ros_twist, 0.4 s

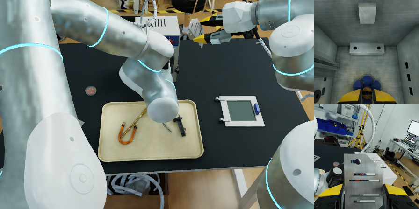R 814 -144 315, 43 79 -43, 90 -33 28, 61. L 944 -8 151, 97 2 -25, -2 100 0, 15. Camera 76 26 857, 62 -3 -79, -4 -100 1

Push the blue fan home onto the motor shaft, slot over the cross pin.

right_twist: {linear: {x: 0.000, y: 0.000, z: 0.000}, angular: {x: 0.00, y: 0.00, z: 0.00}}
right_gripper: {position: 0.019}
left_twist: {linear: {x: 0.005, y: 0.003, z: 0.003}, angular: {x: 0.00, y: 0.00, z: 0.00}}
left_gripper: {position: 0.000}
